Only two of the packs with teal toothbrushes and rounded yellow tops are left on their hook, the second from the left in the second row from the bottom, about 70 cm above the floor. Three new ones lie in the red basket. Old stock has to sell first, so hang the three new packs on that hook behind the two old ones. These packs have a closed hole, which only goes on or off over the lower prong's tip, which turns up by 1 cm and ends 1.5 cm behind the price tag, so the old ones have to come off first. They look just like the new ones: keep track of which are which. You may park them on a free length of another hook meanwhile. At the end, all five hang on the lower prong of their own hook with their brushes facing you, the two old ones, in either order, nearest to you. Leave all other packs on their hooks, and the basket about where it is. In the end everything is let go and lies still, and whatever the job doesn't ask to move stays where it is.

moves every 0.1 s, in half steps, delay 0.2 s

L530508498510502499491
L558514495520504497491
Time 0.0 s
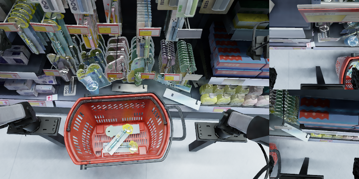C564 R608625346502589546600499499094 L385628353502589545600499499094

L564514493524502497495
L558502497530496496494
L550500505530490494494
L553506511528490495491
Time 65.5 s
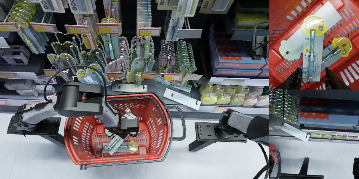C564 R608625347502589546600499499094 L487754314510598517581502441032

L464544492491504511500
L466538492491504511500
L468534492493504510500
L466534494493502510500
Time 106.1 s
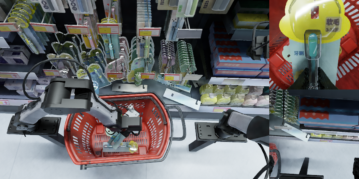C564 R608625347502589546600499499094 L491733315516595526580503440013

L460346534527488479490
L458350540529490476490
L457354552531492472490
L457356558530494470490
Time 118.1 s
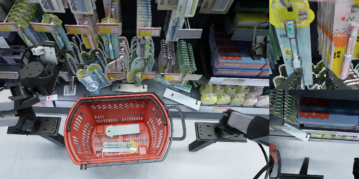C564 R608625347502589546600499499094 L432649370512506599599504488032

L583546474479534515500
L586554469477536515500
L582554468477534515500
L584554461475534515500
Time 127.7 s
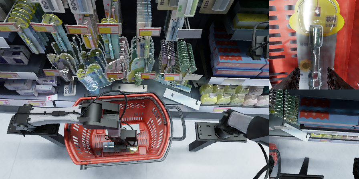C564 R608625347502589546600499499094 L485787300511599492505492400036

L510518495
L508516494
L508516496500502500500
L508514496
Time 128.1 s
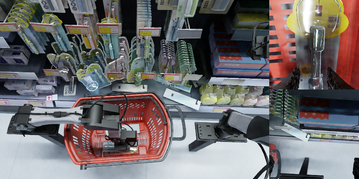C564 R608625347502589546600499499094 L485790300511599492505492400036

L508508494
L504502494
L502500494
L502500496
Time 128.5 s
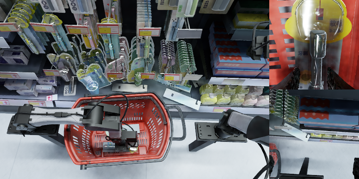C564 R608625347502589546600499499094 L486791300512599492505492400036

L502500494
L504500494
L504500494
L504500496
L502502496
L502502494
L500502494
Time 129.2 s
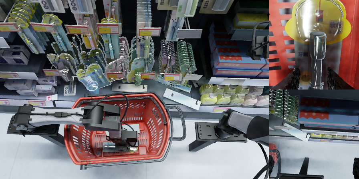C564 R608625347502589546600499499094 L487791300512599492504492400036

L500500494
L500500494
L500500494
L500500496
L500504498
L500508500
L500508500500500500464
L498504500500500500464
L498502500500500500485
L496502504502500502487
L496502504502500502487
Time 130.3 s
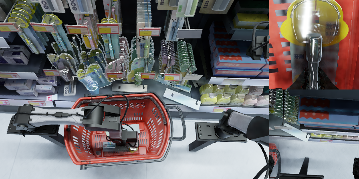C564 R608625347502589546600499499094 L487792299512599491504491401014

L496502504502500502487
L498474504
L498444504
L502414506504498500490
L522384505506498496490
L562356507509494485490
L579340508513490481490
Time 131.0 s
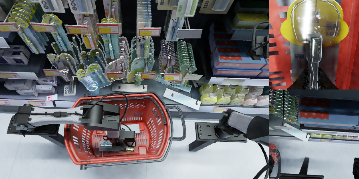C564 R608625347502589546600499499094 L482786299508599491504491401014

L567336508517486483490
L547338512519482487490
L525342515520478491490
L513342517520476491490
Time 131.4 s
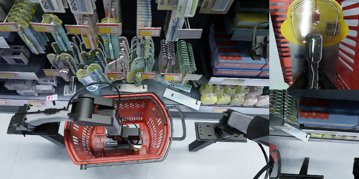C564 R608625347502589546600499499094 L494764299520598496506494400014

L503340520519476489490
L495338520521474487490
L481340523521474483490
L471342526519472481490
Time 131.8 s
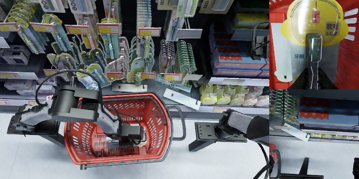C564 R608625347502589546600499499094 L497741299526597504513500401014

L462348536519472479490
L460350544521470477490
L461354554521470473490
L461358560522470469490
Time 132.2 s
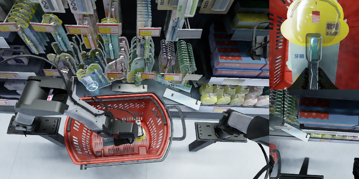C564 R608625347502589546600499499094 L492719302534593513522505403014

L462364572522468467490
L462368582524468465490
L461370594526466463490
L460374608528464460490
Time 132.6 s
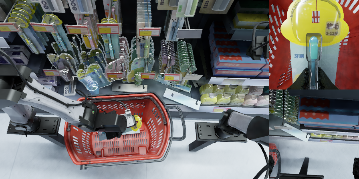C564 R608625347502589546600499499094 L488700307546586523532508406014

L450380615528462458490
L442386613530464458490
L436390608532464456490
L437388601534464454490
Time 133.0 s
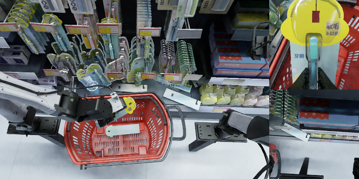C564 R608625347502589546600499499094 L481684321555574538547510412014

L433392598534462454490
L429394594534460454490
L426406586532460456490
L426414576532462458490
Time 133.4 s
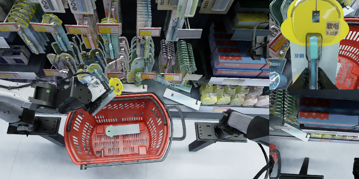C564 R608625347502589546600499499094 L470672334560558555561511422014

L437428563528466464490
L433432560526466467490
L427432558526464465490
L431438552524466467490
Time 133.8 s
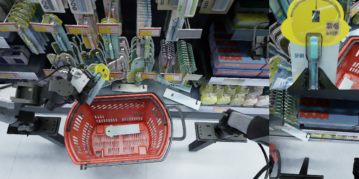C564 R608625347502589546600499499094 L460665343558542570573510433014

L426440548524464465490
L420444548524462465490
L426450542522466469490
L420450540522462467490
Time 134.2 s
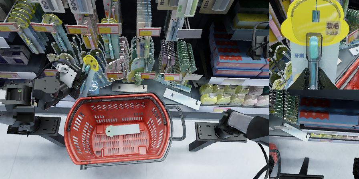C564 R608625347502589546600499499094 L451661348553531579581508442014

L414452539524460465490
L426462532520466469490
L420464530520462467490
L421464528520462467490
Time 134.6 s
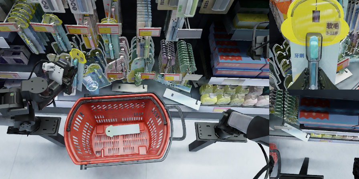C564 R608625347502589546600499499094 L441657352544518588589502454014

L425470524518464471490
L431468528515464479490
L441466529511466485490
L446470531509468489490
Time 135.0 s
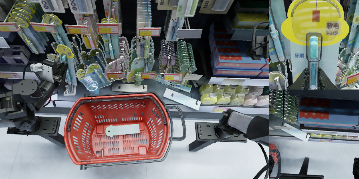C564 R608625347502589546600499499094 L433655355534509594594497466014

L457472522509474489490
L469472520508478492490
L475470519506480494490
L475468521504480494490
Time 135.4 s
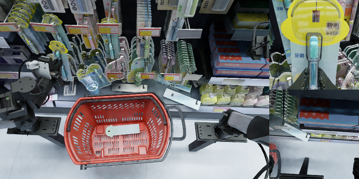C564 R608625347502589546600499499094 L428656359523509597597501477014

L475458523506480492490
L477448521507480490490
L477448521507480490490
L481450517509484487490
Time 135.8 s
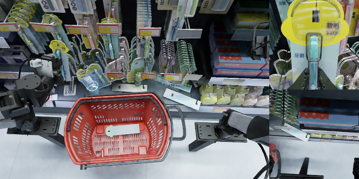C564 R608625347502589546600499499094 L426657362517513598598506482014

L481450511511486485490
L482450507511488483490
L484450505513490481490
L484450505511490481490
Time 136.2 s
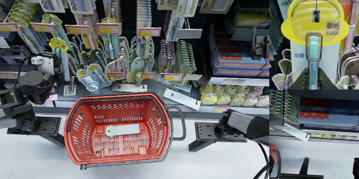C564 R608625347502589546600499499094 L426657363514515598598508484014

L484452505511490483490
L484452505511490483490
L484454505511490483490
L484454505511490483490
L484454505511490483490
L484454505511490483490
L484454505511490483490
L486458505511490483490
L488468503509492487490
